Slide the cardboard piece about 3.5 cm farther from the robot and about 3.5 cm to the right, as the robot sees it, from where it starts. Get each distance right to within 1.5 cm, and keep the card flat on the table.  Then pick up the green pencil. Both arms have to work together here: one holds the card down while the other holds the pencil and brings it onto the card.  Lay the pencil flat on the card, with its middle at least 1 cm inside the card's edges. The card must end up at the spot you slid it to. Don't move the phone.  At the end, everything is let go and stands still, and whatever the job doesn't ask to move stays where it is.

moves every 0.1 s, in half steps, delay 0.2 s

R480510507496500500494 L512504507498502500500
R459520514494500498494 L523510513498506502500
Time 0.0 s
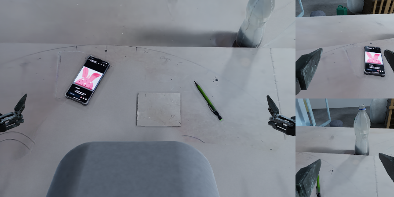C563 R584703360478526594597498523089e588716205 L413706362525527593596502473088e400714208

R425530523490498496484e541488520 L539514522498510504491e449474518
R405540526486498497487e556488535 L547522528496512504491e435466527
R383548523482494497478 L559530527492516504487
R373548524482494499484 L559528529494514502491
R371550522484494497476 L559526529494514502488e440472553
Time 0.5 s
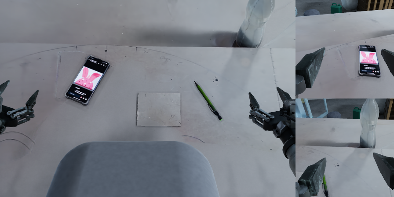C563 R571711365481536592598498521072e596715211 L421709367531530590594504466080e391711213

R371552516482494495483e596468638 L561528527494516504492e432460555
R370550512482494495477e571480659 L559530525494516506488
R374546510484492493484 L557530525494516504492
R374546508484492495477 L557526525494516504488e453470568
R374544506484494497483e469526658 L555528523494514504492e451462572
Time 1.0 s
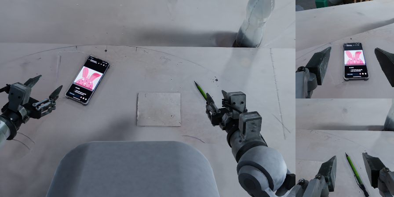C563 R542725369482551584598499521039e613711241 L437716374541536584589505454063e378705227

R376542502484496497478e447530647 L555528521494514506488
R376540500484496497486 L555530519494516504491
R374540494484496497484 L553526520494516504488e481486569
R375542490482498497491e396538595 L551528520494514506492e483484569
R389536487484498497500e408524580 L545522516496512506490
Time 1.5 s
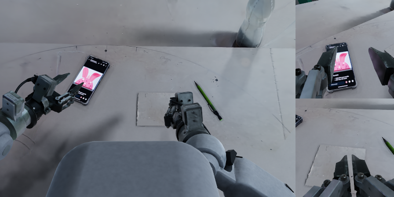C563 R514738369483565574597499523006e602720273 L451723379551542575581506442046e370701243

R401528489488498499500 L541520512494512504493
R428522491490498498500 L531514511496508502494
R446518491492498498500e489468567 L520508509498506500500e491484530
R478510497e513462557 L510506504e487478519
R505496512504500492500e505490514 L498504504
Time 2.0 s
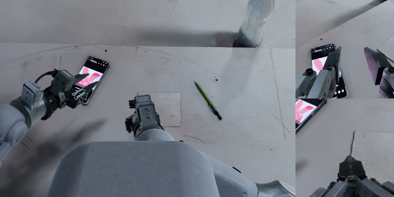C563 R489746365482574565597502524000e582726289 L462728382557546568575506434034e369701255

R504500502e493514484
Re491518480
Re491518480
Re489518480
Re489518480
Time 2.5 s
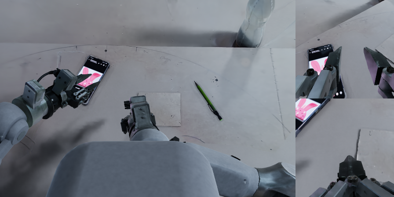C563 R488747365483574565597501525000e585719298 L462728382557547567574506433033e368699257

R501516526500500500500
R500530554
R506548552500498498500e521468527
R506556536e525466525
R509544520
R504528506
R502516500e509480516
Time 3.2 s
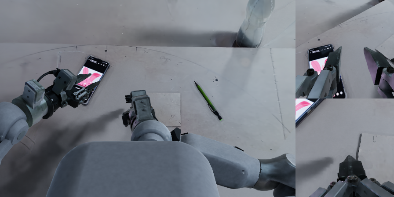C563 R488756374482574564597501526000e588715302 L462728382557547567574506433033e368699258

R502514498e511476520
R502508502
R500510502
R500508500
R500508498e502492506
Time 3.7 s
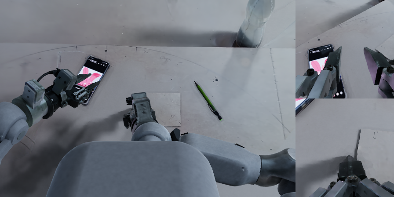C563 R488759375482574565597501526000e589712304 L462728382557547567574506433033e368699258

R502508498e502492506
R502508498
R502508498
R502508498
R502506498
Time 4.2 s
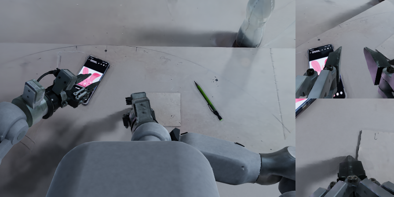C563 R488759375482574565597501526000e590710305 L462728382557547567574506433033e368698258

R502506498
R502506498
R502506498
R502506498
R502506498
R502506498
R510504498
R516502497
R526502497
R530502499e530478499 Le486474509
R532504501e532474501 Le482468509
R534504500
R536504500
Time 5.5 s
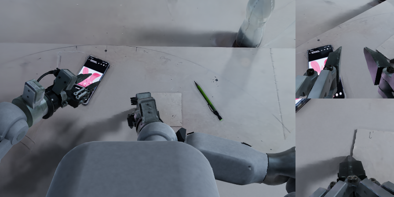C563 R492759374481574565596502527000e593708304 L462728383557547567574506433033e367696258

R534504500
R530504501 Le486472509
R526504499 Le484468509
R518502499
R512500499e508484506
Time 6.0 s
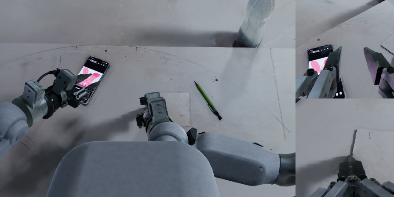C563 R498759375481574565596501527000e599705303 L462728382557547567574506433033e365694259

R504490498e505482512
R502478500
R506474492502482500500 Le490476508
R509472486502464502500 Le490476508
R531478481502456498500
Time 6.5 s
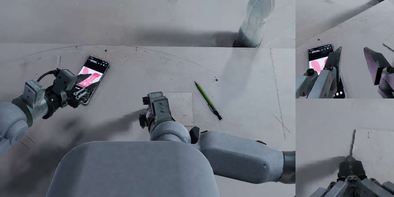C563 R499758373480575563596501529000e602701303 L462728382557547567574506433033e365692260

R535480476504450498500
R539486472504448498500e580400456
R543490472502450498500e566402459
R543490474502450498500
R543494476502448498500 Le492482506
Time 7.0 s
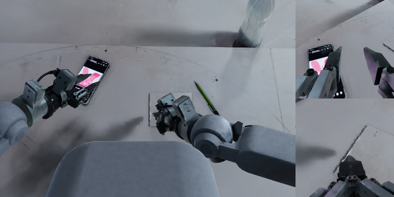C563 R504754366454574549574501568000e620683294 L462728382557547567574506433033e363689261

R543500478502448498500 Le492480506
R541502480502450498500
R537508482502454498500
R531512485502456500500
R522516493502466500500
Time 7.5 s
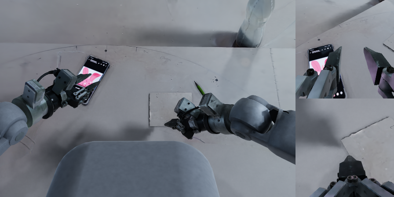C563 R512754357436574521532501595000e628669287 L462728383557547567574506433033e363687261

R512518499502472498500
R498514500500484500500
R496512506
R496510502 Le494486504
R496510498 Le494486506
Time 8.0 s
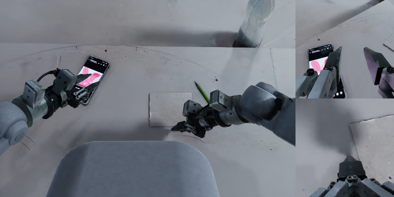C563 R517758355433574506509500600000e627668290 L462728382557547567574506433033e362687261

R494508504
R497506512
R499506518
R501506524
R503506528
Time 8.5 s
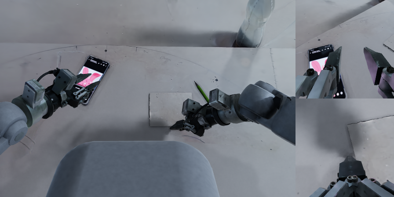C563 R516759357432573505508500600000e626669292 L462728383557547567574506433033e362685262

R503506530
R503506530
R505506530
R505506526
R505506522 Le496488504
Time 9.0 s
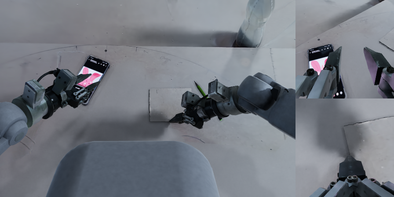C563 R515759363432573505508501600000e624670295 L462728382557547567574506433033e362685262

R505504514e496510502 L518502499500504502466e503502516
R504502506e498510498 L536506498498508504466
R500492500 L560512497494514504477
R500480496 L572518499494518504500
R508466500500512496514 L582526500494520504500
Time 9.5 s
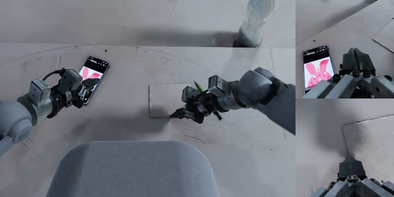C563 R516759366433574505509500600000e623671296 L467729382559549564571506430001e364688266

R512452509500526496507 L584538500492520506500
R525450515500536496508 L584542500492520506500
R537456518500540494500 L582544500492522506500e538514576
R545462522500540494508 L578552500490522506500e536504578
R547468522498540496506 L574556503492522508500
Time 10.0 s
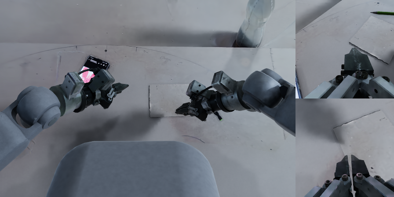C563 R522752368439577518531502595008e627668290 L488738381567556549557505418000e374699281

R551474522498542494510 L566558501492520508500
R551478524498542494507 L558558501492518506500
R549480524498540494510 L536554504494514506500e528492549
R551484526498540494507 L522548503494510504500e518484539
R549488524498536492509 L506536504498506504500
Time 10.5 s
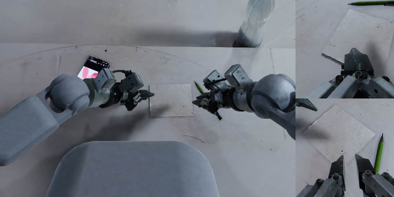C563 R536746375454581537566503575020e631665282 L506751380571563532540501408000e384702297

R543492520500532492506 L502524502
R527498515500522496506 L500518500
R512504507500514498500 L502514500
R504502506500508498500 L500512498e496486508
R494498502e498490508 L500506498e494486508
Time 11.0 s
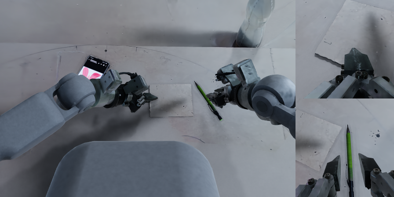C563 R547745380471584546585501552031e632660282 L508758381571564529537501407000e386700301

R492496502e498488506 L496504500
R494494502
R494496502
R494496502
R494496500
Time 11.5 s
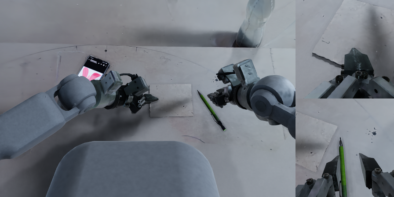C563 R548746380473584546587501550032e631659283 L508759381571564529536501407000e386699302

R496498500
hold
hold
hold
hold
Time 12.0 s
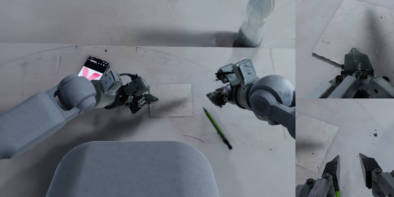C563 R547746380472584547586501551032e631659283 L508759381571564529536501407000e386699302

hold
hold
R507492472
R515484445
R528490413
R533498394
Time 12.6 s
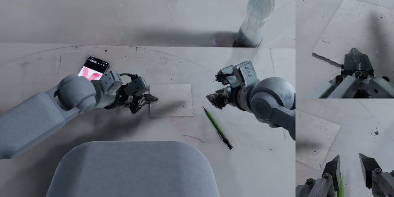C563 R548744377472584547586501551032e632658279 L508759381571564529536501407000e386699302

R528512405
R519518427
R510514461
R503508484
hold
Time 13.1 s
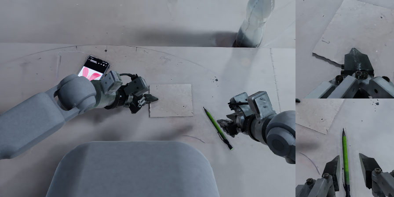C563 R554745358472584547586500551032e637655261 L508759381571564529536501407000e386699302

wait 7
R492522510 L500502500
R483542521500502500500 L500504500
R483556515 L500504500
R488558507
R496544502 Le496484510
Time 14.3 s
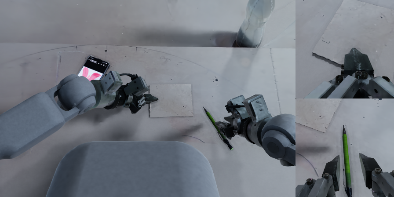C563 R552750359472584548587500550032e636657264 L508759381571564529536501407000e385699302

R500530500 Le495480512
R500516500 L500504500
R500512500
R498506500500500500468
R498506500500500500468
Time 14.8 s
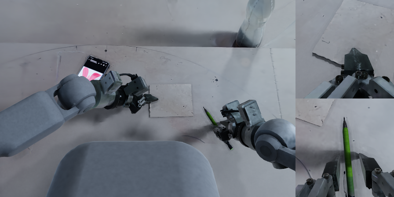C563 R551758360473584547587500550032e635659269 L508759381571564528536501407000e385696304

R498506498500500500478 Le496484510
R498504500500500500493 Le496482510
R500504498500500500493 L500504500
R500504498500500500492
R500494498
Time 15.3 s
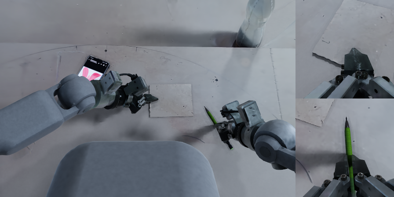C563 R551759360472583548587500549008e635659269 L508759381571564528536501407000e384694305

R500484498e500488500
R500468500e502484494 Le498486508
R502454506 Le496482510
R500458506 L500502498
R500466508
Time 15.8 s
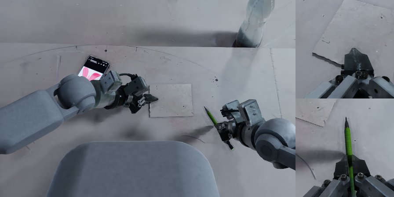C563 R551756359473584546587501550008e635657269 L508759381572564528536501407000e384693306

R500480506
R500488506
R500494504
R500494504
R500494504
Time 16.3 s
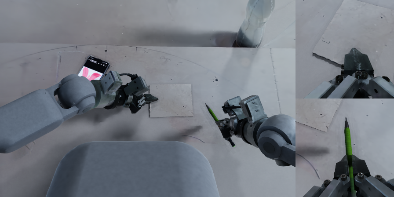C563 R551752359473584547587501550008e636656267 L508759381571564529536501407000e384692306

R500494504
R500494504
R500496504
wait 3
R479494515500496500492 L500504500
R457488530 L500506500
R422488554500490500492 L500506500
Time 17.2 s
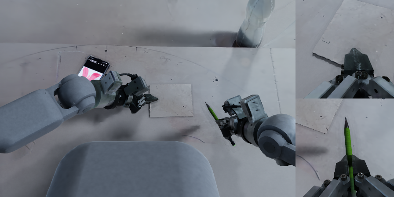C563 R550751360472584547587501550008e635656269 L508759381571564529536501407000e384692306

R401494567500486500493 L500504498
R393506575502486500493 L500504498
R395518573502486498493 L500506500e498488508
R420536554500490498493 L500506500e498484510
R444546537498492500493 L500506498
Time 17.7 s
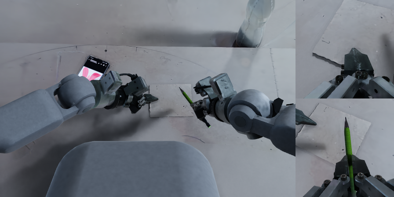C563 R530750374468583545582501557008e627659291 L508759381572564529536501407000e384691306

R475540515e472492541 L500506498
R492528502e483478525 L500504498
R502516498 L500504498
R500512498 L500506498
R498508498500500500514 L500506498
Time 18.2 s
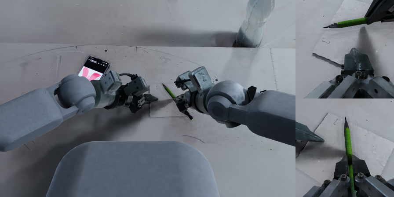C563 R520757381466584543580501560008e619660305 L508759381572564529536501407000e384689307

R498506498e493478512 L500504498e500488508
R500504496500498498515e491472512 Le500486508
R500498498500498498508 L500502498
hold
R498502496
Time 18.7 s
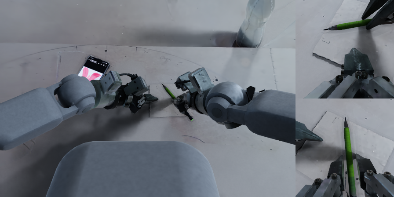C563 R521758381467584544580500560022e618657307 L508759381572564529536501407000e383688308

R498504496
R498504496
R498502496
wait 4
R500484500
R500468500
R512446499504504502500 L500486498
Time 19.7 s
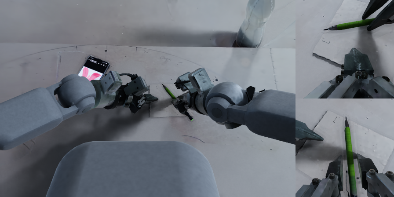C563 R520758380467584543580501560024e618656306 L508759381572564529536501407000e383687308

R526434499508506504500e530470461 L500470498
R551434484512510507513e549472428 L492446496500496498500
R571436475514512507513 L492424494502492496500
R587450466510512508521 L469418489502488496521
R591456466512512509515 L451420480502486496521
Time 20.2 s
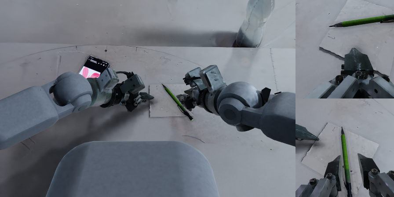C563 R526744378466580550582500557031e624651296 L504754381569566531540500409000e380685306

R577472470510512508522 L433432479504486496537e443452441
R559488473506510506516 L433440475504488496526e447450436
R529494487502504502510 L445460479502490498536
R514500495 L463472482502494498525
L491480488502498496515
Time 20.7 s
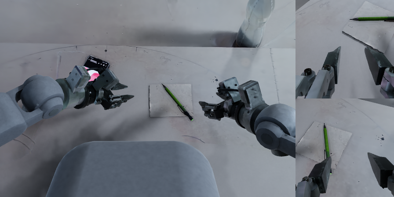C563 R544737371466573559586500550060e635652271 L485741378563566541554501416041e368675293

L510486492
L518486493
L516486495
L516488495
L516488495
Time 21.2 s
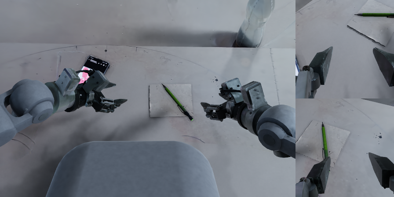C563 R544737371466573559587500550061e635652270 L480740377562565543556501417060e365673288

L512492497
L508494498
L504496498
hold
hold
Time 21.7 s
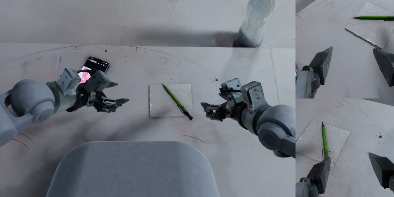C563 R544737371466573559587500550061e635652270 L482738376563564543556501417060e365673288

hold
hold
hold
hold
hold
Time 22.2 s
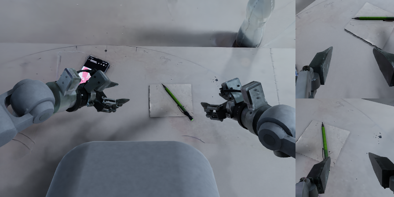C563 R544737371466573559587500550061e635652269 L482738376564564543556501417060e365673288

hold
hold
hold
hold
hold
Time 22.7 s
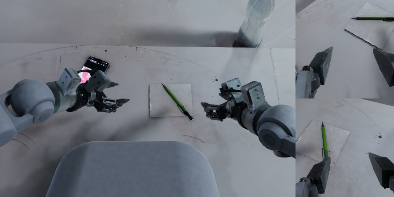C563 R544737371466573559587500550061e635652269 L482738376564564543556501417060e365673288

hold
hold
hold
hold
hold
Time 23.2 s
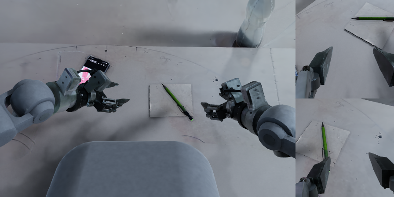C563 R544737371466573559587500550061e635652269 L482738376564564543556501417060e365673288

done
